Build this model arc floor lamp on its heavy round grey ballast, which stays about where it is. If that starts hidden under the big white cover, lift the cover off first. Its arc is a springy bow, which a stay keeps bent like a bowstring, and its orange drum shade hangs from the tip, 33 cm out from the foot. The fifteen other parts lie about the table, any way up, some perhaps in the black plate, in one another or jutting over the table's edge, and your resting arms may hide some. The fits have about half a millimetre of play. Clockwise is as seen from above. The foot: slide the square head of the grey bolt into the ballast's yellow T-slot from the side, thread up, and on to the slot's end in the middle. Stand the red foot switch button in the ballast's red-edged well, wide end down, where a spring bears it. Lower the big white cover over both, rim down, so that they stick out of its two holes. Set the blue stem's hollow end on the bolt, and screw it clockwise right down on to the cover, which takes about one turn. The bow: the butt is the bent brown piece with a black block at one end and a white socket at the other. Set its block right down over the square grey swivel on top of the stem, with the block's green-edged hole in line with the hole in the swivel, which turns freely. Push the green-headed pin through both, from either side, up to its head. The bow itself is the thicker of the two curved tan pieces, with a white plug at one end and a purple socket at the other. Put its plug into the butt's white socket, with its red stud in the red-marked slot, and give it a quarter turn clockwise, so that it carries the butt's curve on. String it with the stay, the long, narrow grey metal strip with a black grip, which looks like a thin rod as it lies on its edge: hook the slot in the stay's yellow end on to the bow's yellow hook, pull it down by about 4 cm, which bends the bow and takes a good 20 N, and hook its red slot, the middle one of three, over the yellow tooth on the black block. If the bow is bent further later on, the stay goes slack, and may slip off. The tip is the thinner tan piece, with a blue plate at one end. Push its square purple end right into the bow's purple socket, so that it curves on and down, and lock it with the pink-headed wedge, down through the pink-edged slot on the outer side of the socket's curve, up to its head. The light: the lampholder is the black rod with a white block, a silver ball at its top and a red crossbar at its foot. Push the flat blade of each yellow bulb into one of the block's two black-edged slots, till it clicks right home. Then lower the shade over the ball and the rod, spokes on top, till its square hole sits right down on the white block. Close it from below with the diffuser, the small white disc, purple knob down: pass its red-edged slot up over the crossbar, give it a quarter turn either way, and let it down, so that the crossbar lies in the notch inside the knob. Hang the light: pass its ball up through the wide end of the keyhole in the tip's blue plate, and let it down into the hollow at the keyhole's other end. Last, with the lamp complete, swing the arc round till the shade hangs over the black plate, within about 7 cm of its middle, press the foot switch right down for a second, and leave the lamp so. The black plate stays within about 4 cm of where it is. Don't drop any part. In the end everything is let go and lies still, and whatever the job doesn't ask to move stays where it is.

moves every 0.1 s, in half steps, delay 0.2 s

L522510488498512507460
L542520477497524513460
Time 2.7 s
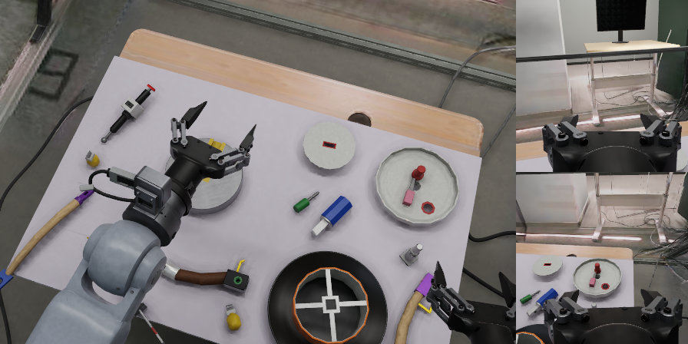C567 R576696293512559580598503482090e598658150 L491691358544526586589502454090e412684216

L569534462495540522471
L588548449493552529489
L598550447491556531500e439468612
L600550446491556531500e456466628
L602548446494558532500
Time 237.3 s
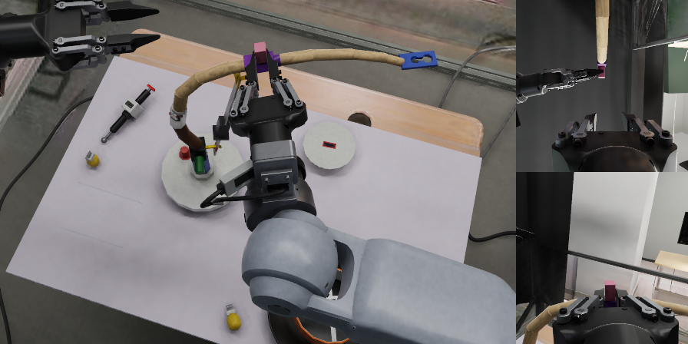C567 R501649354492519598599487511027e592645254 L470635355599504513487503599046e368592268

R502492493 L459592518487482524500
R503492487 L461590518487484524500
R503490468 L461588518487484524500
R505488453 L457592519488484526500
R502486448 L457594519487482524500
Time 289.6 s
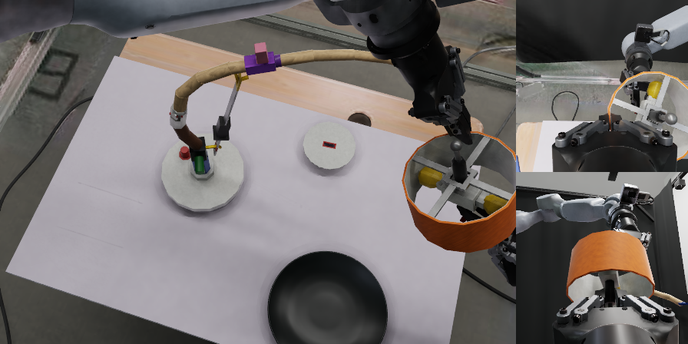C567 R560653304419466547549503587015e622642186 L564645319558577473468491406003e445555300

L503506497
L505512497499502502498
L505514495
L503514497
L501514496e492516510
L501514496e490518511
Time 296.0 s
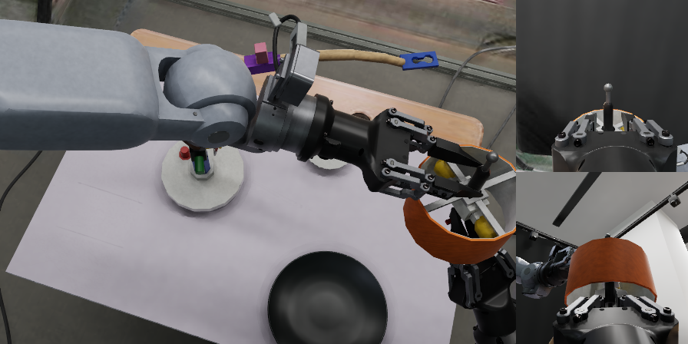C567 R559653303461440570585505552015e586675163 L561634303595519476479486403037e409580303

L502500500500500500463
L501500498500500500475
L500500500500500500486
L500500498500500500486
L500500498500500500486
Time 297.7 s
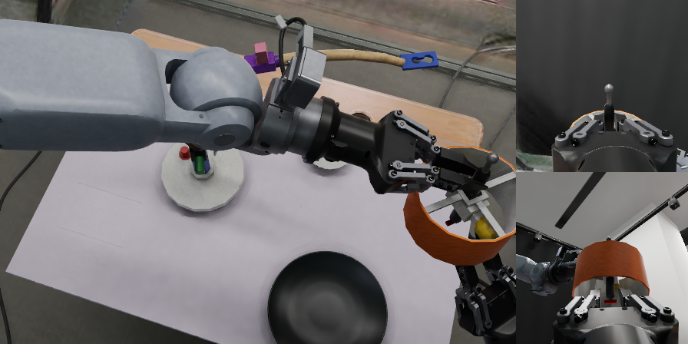C567 R564660293460439569585505553026e572680158 L562634303595519477479486403015e410580304

R507576513472496519500
R494584543461494526500
R473592566452490532500
R468598578447488536500
R465596583447486536500
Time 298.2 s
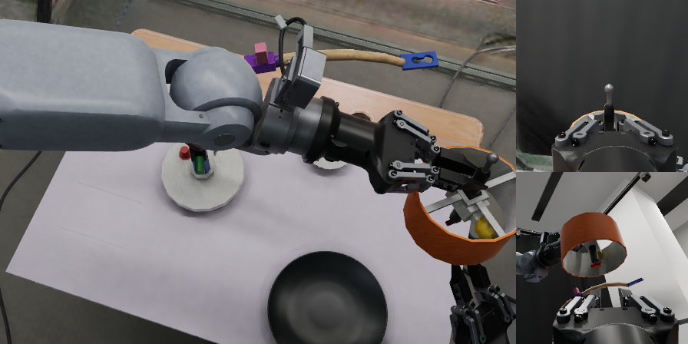C567 R565681298467455583578536551026e568680157 L562634303595519477479486403015e410580304

R465596585447486536500
R466596587447486536500
R466594587447488536500
R466594587447488536500
R465594585447486536500
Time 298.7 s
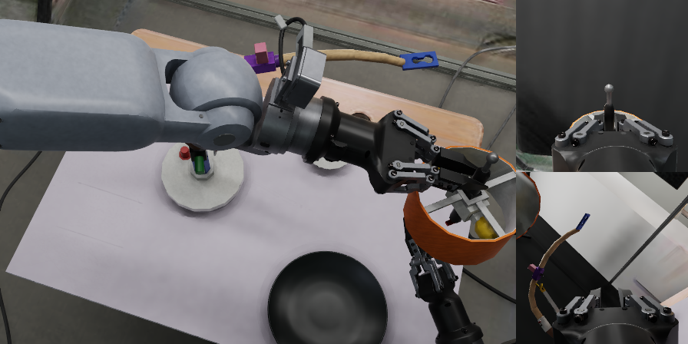C567 R556706319466489593552580529026e569684168 L562634303595519477479486403015e410580304

R470594586447488534500
R472592585447488534500
R473578573456490529500e523502601
R482568562465492523500e534492595
R487556540473492515500
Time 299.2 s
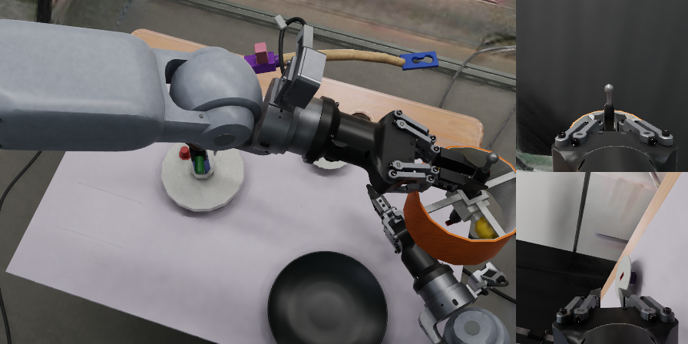C567 R547728340455519587521597490026e569688188 L562634303595519477479486403015e410580304

R491538529482496511500
R495520512491498504500e518492522
R499508502e522492507
R504506499
hold
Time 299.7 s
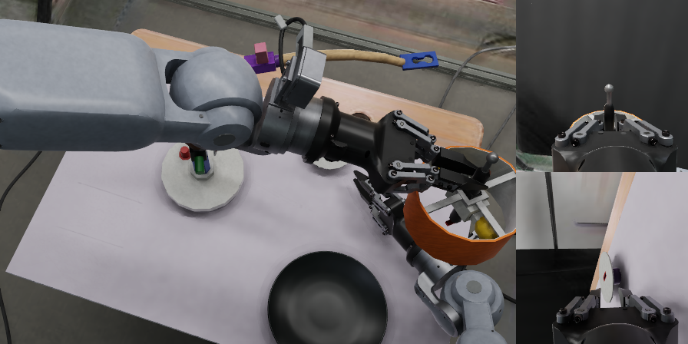C567 R545736345450527582514596477026e573687201 L562634303595519477479486403015e410580304

hold
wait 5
R491508515500500500491
R482514529500500500491
R477512532500500500493
R481510530e523486534
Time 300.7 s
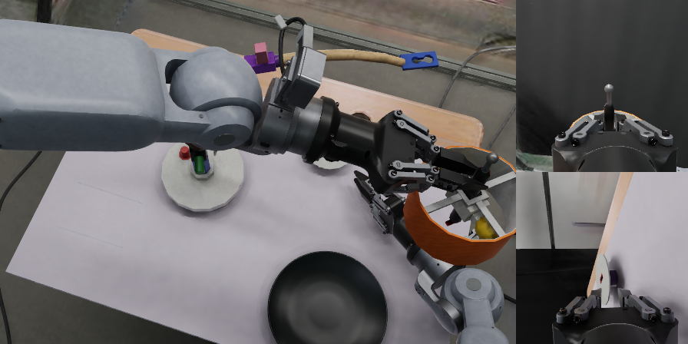C567 R544737348450527582514596477020e575686203 L562634303595519477479486403015e410580304

R485508522e534482529
R487510514
R488508511
R491504513
R494494510500500500495e521488511
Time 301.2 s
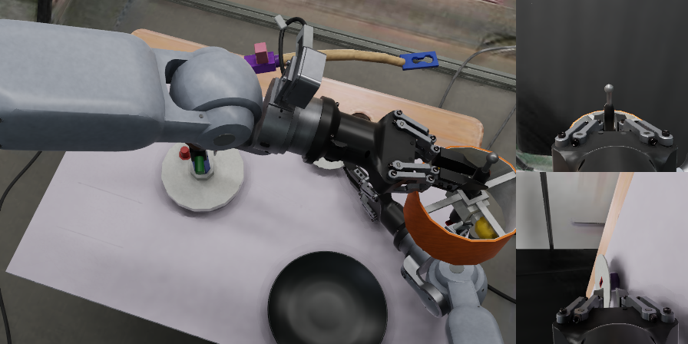C567 R540739354450528582514596476018e577684210 L562634303595519477479486403015e410580304

R494486508500500500495e531484507
R493486504500498498494
R489486505
R492486508
R494486510e515490511
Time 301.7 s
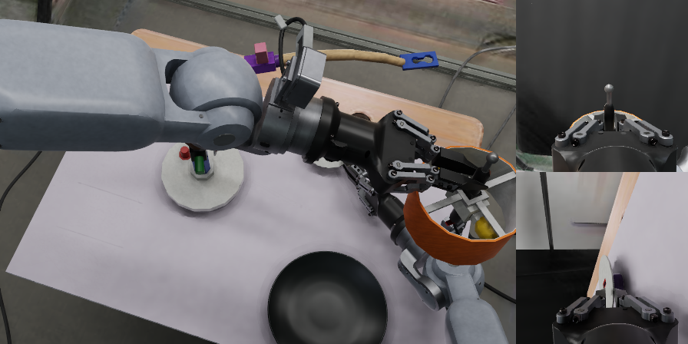C567 R539737356450528582514596476012e580682213 L562634303595519477479486403015e410580304

R494490508502500501489e519488512
R495498503502498500489
R496504501500500500495
hold
hold
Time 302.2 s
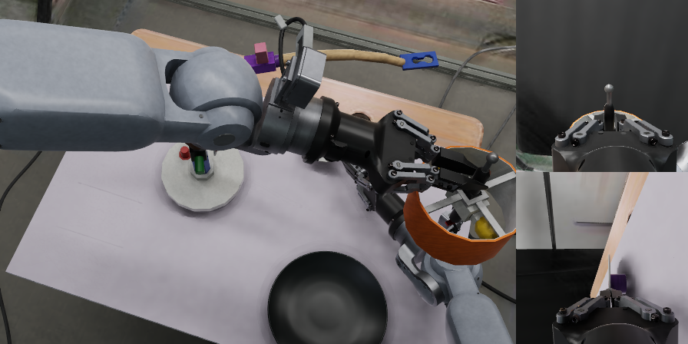C567 R538735357450527582514596477002e583681214 L562634303595519477479486403015e411580304

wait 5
R500478498 L502502510506510501490
R501454498 L502502518510522500490
R511420487504498501499 L505504536516528500490
R519402475509496502499 L506504542521534501490
R530398447512494505499 L509502545521534501490
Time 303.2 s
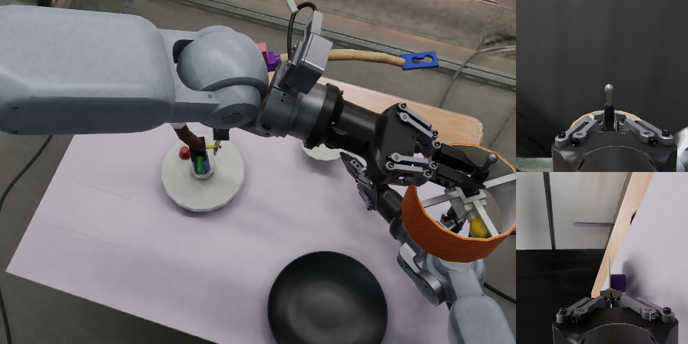C567 R539728356450527582513596476002e586679209 L562635304591522464465493407015e416580306

R538396429516494508499e570462425 L510500547521532501490
R546400421516494506499e575452422 L509502543517530502490
R543406417516492504499 L510500539516526500490
R540402418516490508499 L509500527510512500490
R544404419516492508499 L506498515
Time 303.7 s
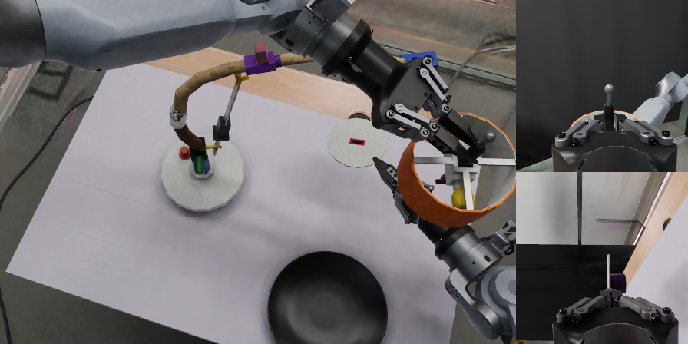C567 R550704339444514582509599489002e601670192 L562636312576531442438506422015e431581310

R546404421516494506499e560424436
R544406419516492506499e561412440
R540410422514492505499
R535416425512492507499
R526424446510494506499
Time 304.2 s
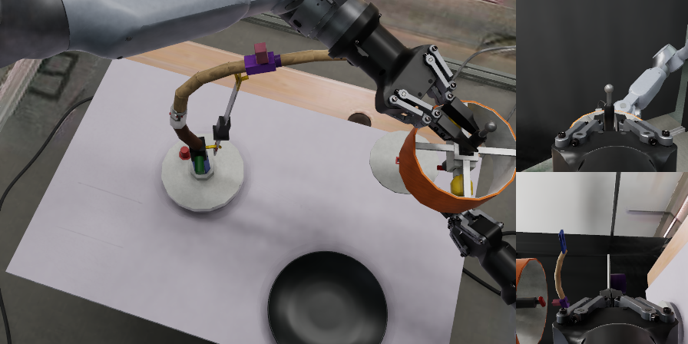C567 R562680318439499579502600503002e614653176 L563636314575532442437508422015e435582311

R518438465507496502499e530430480
R505450478e527440493
R501462489
R495478495
R498490499
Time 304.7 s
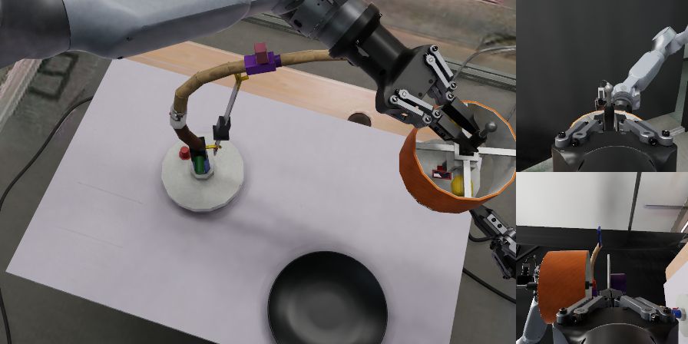C567 R567666309437493577499600508002e620639170 L563636313575532442437508422015e435582311

R498496500
R500496500
R500496500
R500496500
R500496500
R498496500
R498496500
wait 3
R500492502
R499488504501502498499
R501488504
R498490500
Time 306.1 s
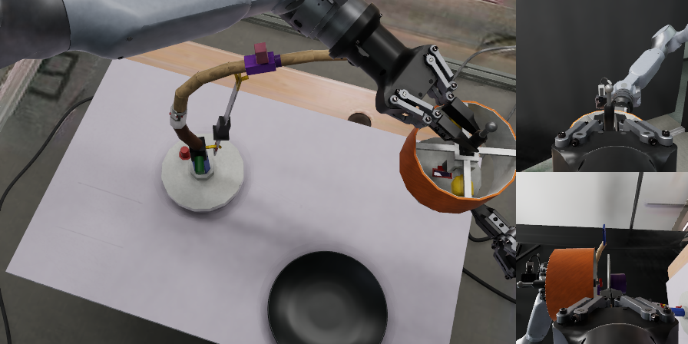C567 R566664310437493578500600508002e621636170 L563636313575532442437508422015e435582311

R500492500e510480506
R500492498e510478506
R498496499
R496498501
R498498500
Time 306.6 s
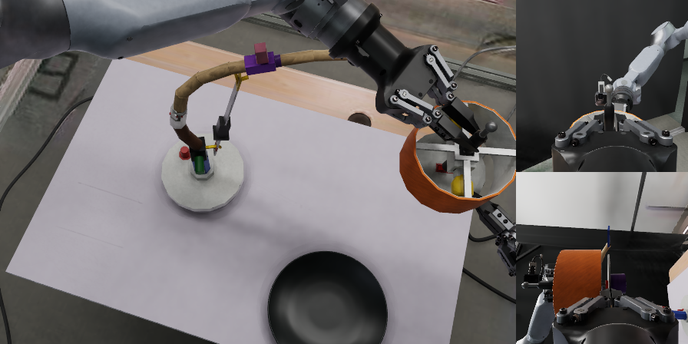C567 R566662309437493578500600509002e623633170 L563636313575531442437508422015e435582311

R500498498
R501498498e507484504
R501498498e507482504
R502498500
R500498502
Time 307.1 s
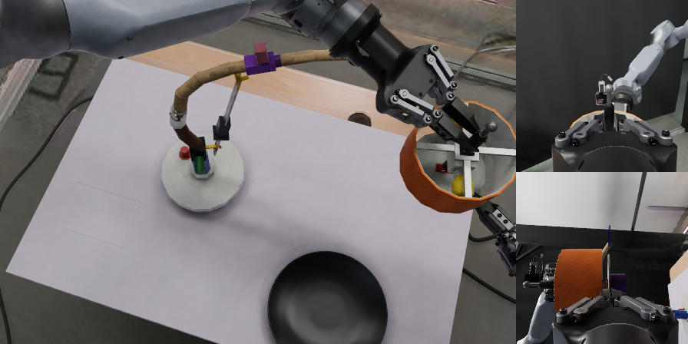C567 R566662309437493578500600509002e623632170 L563636313575531442437508422015e435582311

R500496502
R498494500
R498496500
R500496500
R500496500
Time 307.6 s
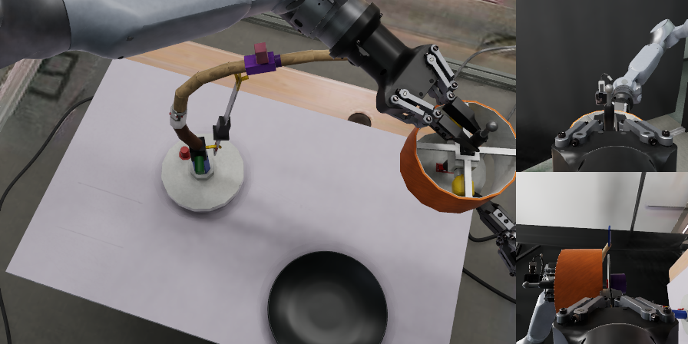C567 R566661309437494578500600508002e624631171 L563636313575531442437508422015e435582311

R498496500
R498496500
R500496500
R500496500
R498496500
R498496500
R500496500
R500496500
R498496500
R500496500
R500492500500498500499
R500488498500496500499
R500486500
R500484502
R500484502
R500482500
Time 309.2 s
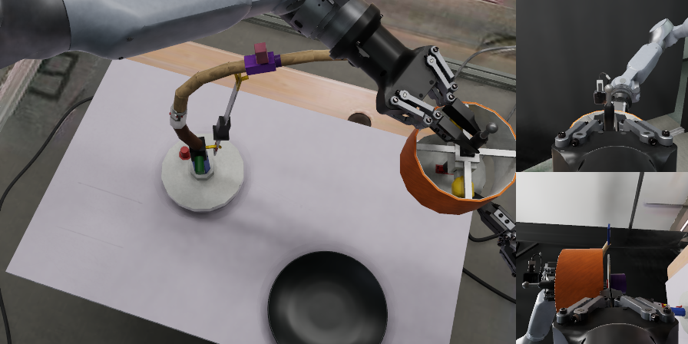C567 R566661309436495577501600507002e624630171 L563636313575531442437508423015e435582311

R500482500e505488505
R498484500e505490505
R498486500
R499486502
R498486500
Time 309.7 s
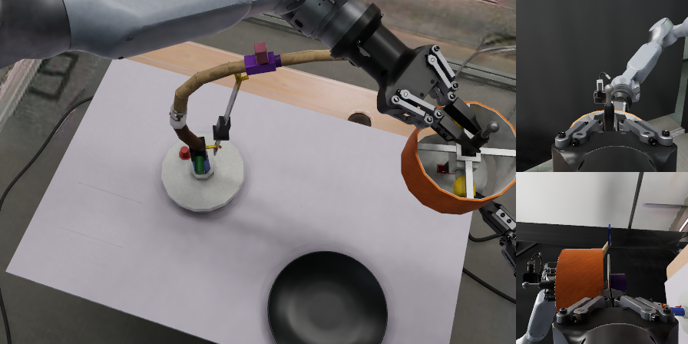C567 R567661309436496577502600507002e625628171 L563635313575531442437508423015e435582311

R498486500
R498486500
R498486500
R498486500
R498488500
R498488500
R498490500
R498492500
R498492500
R498492500
R498494500
R498496500 L500504498
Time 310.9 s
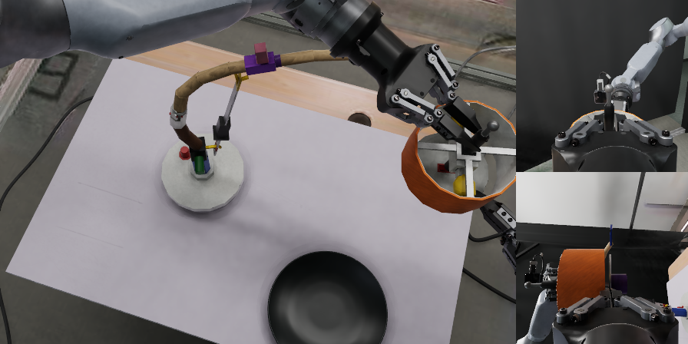C567 R567660309436495577501600508003e625628171 L563635313575531442437508422015e435582311

L500504498
L500504498
L500504498
L500504498
R500498498 L500504498
R499498496 L500504498
R501500498500496500498 L500504498
R504508501500492498498
R503506503500498498498
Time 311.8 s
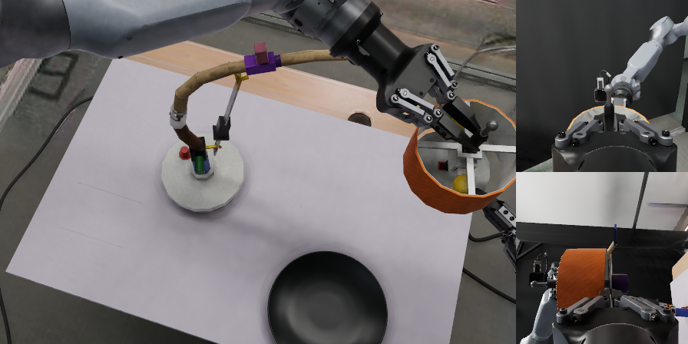C567 R566658309435493576500600509003e625628171 L563636313575531442437508422015e435582311

R501506504498506500498
R498506500498510500498
R495506497498510500498e505478495 L499502494
R495506497498502499498e505484503 L499502494
R497506497500494498498 L499502494
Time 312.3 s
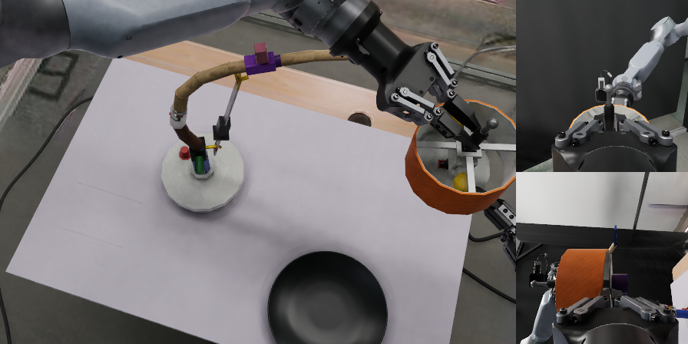C567 R566658310438493578500600509003e625628171 L563635314576531443438508422015e435582311

R502506500 L501500496
R504506499 L501500496
R504506499 L501500496
R504506499
R502506500
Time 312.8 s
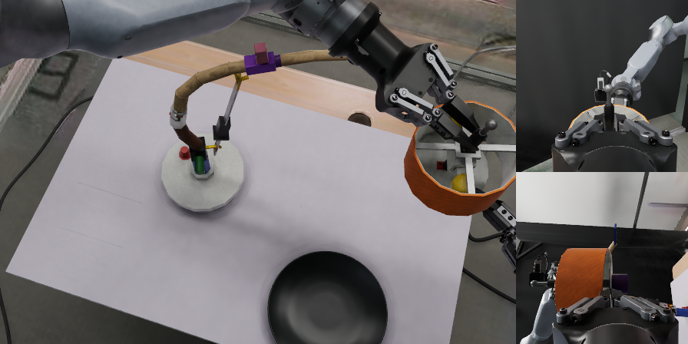C567 R566658309436493576500600509003e625626171 L563636314575531442438508422015e433581310

R502506500
R502506500
R502506500
R502506500
R502506500
R502506500
R502506501
R502504501
R502504501
R502504500
R502504500
R502504501
R502504501
R502504501
R497504497499516502498 L502500500500486498490
R492504494497530505498 L502500501500472498490
R480508484497532505498 L494504493500468498490
R480506486497532503498 L494502493500468498490
R478506487497532505498 L494502491500468498490
R479506489497534505498 L496502493500466498490
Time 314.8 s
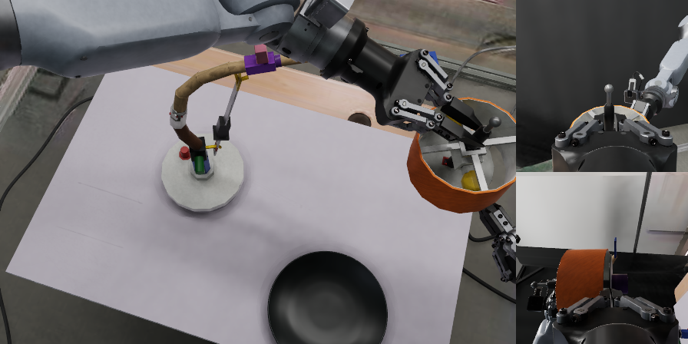C567 R565658309457491590500600509003e625624168 L564635315588529462458509410015e423578308

R477508489497534505498 L496504493500466498490
R477506491499532504498 L496502493500468498490
R482504494499516502498 L496502491500482500490
R484504494499518502498 L496502493498482500490
R489504497498530500498 L500500500500472498490
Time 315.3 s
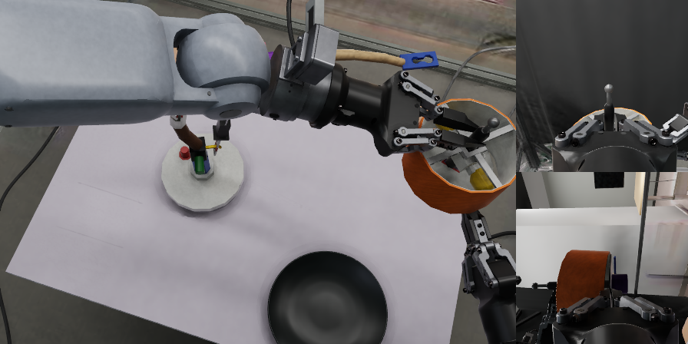C567 R561658308483491598498600509003e622631167 L564635315596527488485510402015e413576303

R484506496497518505498 L497504495500480500490
R484504496499518504498e463570493 L496502493500480500490
R487504497499528502498e443602494 L500500498500472498490
R487504497499520504498 L499500494498482499490
R493502498 L500498492
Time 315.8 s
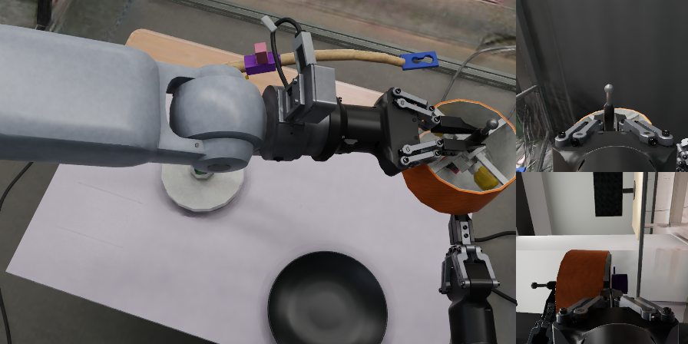C567 R559659308507491599500600509003e617644167 L564636316596526511509511401015e411575302

L501498496
hold
hold
R498506500
R498510500499498496498
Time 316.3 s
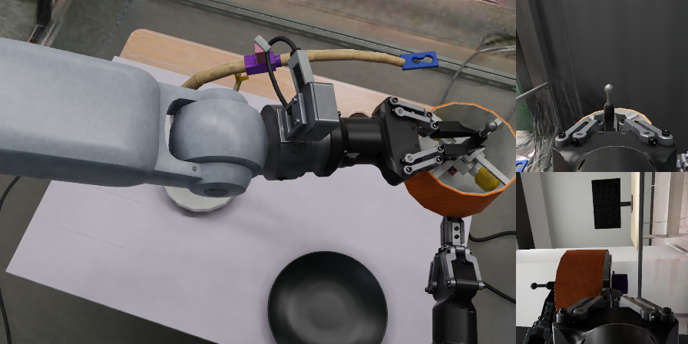C567 R558659308509491599499600509003e612652167 L564636316596525513511510401015e411575302

R500512502
R502514501e473524474
R502516501498498500498e469522466
R504516501498494500498
R504516499498504500498
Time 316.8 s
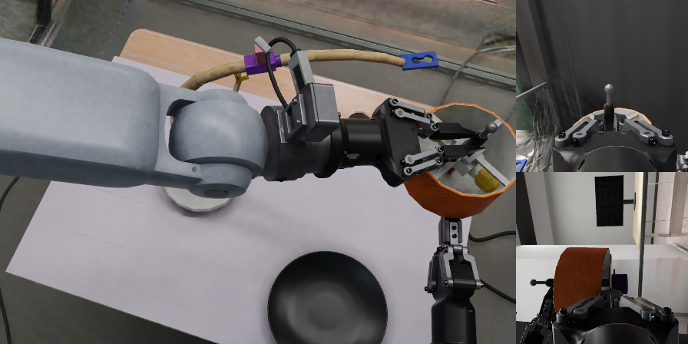C567 R558659308507490599500599510003e609655164 L564636316596526513511510401015e411575302

R503516495496514501498e453548483
R500516498494506501498e454536474
R502514500496496501498
R504512501
R502514500
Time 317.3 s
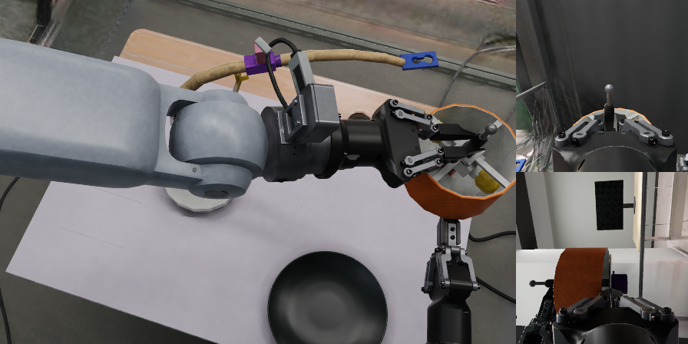C567 R558659308509490599500599510003e603659160 L564636315596526513510510401015e411575302

R502512500
R502514500
R502514500
R502514500
R502514500
R502514500
R500512500
R500508500
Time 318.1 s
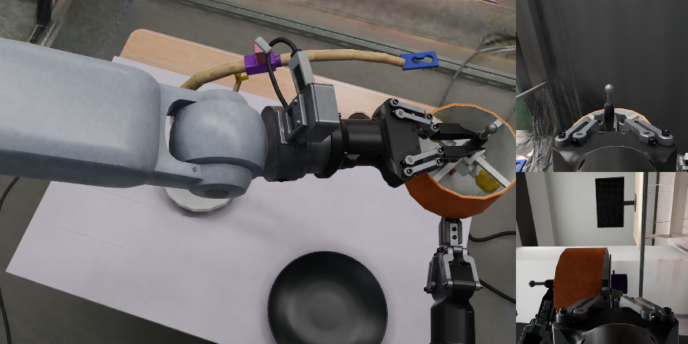C567 R558660308509490599501599510003e603659160 L564636315596526513510510401015e411575302

R500506500
R500506500
R500506500
R500504500
R500504500
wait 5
R501502498
R501502496
R503502495e476512477
R503502495e469516473
R505502497
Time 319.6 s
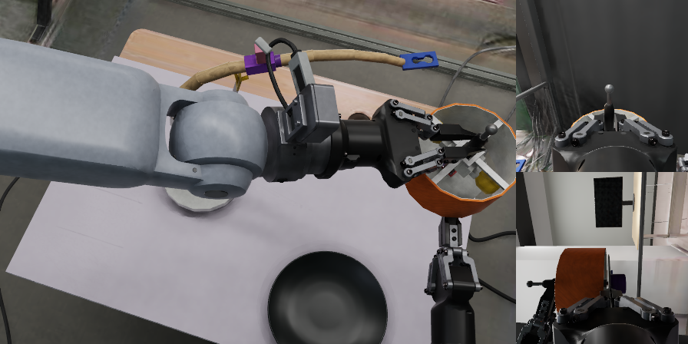C567 R558660308508490599501600509002e603659158 L564636315596526512510510401015e411575302

R503504497
R502506500e473514482
R502506500e464520480
R502506500
R500506500
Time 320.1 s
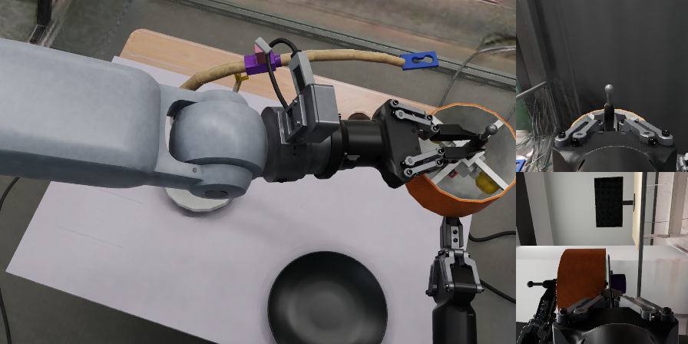C567 R559661307508490599501600510002e597662155 L564636315596526512510510401015e411575302

R500506500
R500506500e486508493
R500506500e486508493
R500506500
R500506500
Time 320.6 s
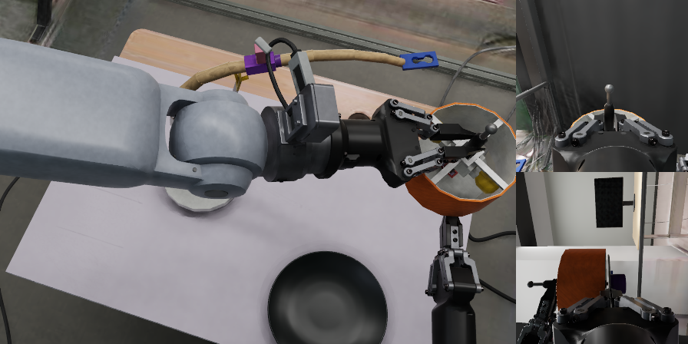C567 R559661308509490599501600510002e594663153 L564636315596526512510510401015e411575302

R500506500
R500506500
R500506500
R500506500
R500506500
R502504500
R502504500
R502504500
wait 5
R501502498499502502499
R501502498499504502499
R501504496498506500499
R499502496500508500499e453526485
R500502498500502502499e456522482
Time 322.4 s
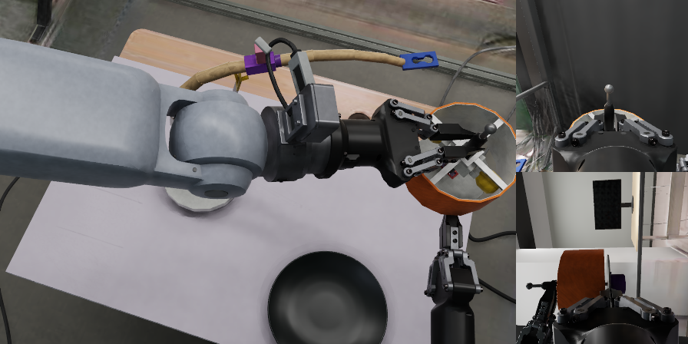C567 R559661307511491599501600509002e592665152 L564636315596526512510510401015e411575302

R500502500500496502499
hold
hold
hold
hold
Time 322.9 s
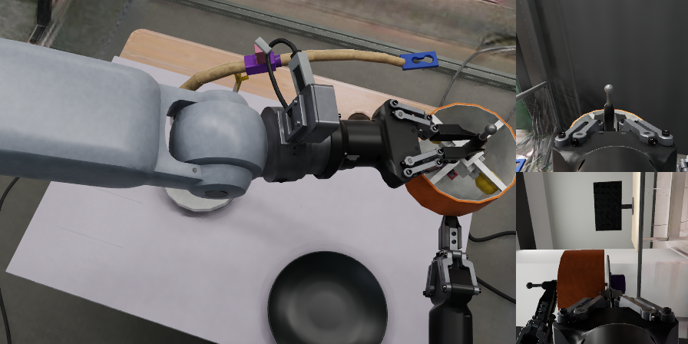C567 R559661307511490599500600510002e588667150 L564636315596526512510510401015e411575302

R500500500500500500514
R500500500500500500511
R500494498500500500507
R498482499e484506492 L496512501
R499486494e478504487 L496512501
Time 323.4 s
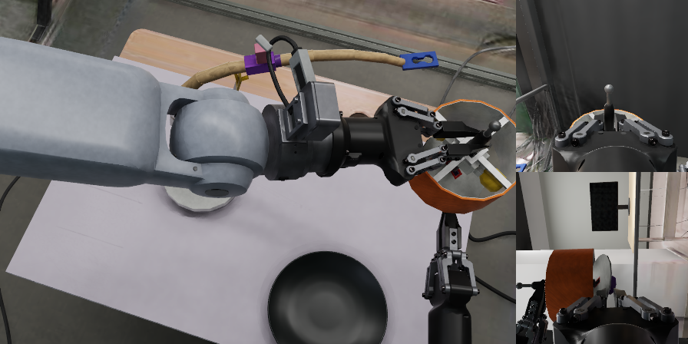C567 R559664307511493599500600507012e587666149 L564634315596524512510510401015e411574302

R500486490 L498510500
R499486486 L498510499
R498486482 L498510499
R498488476 L498510499
R499488469e483482465 L498510499
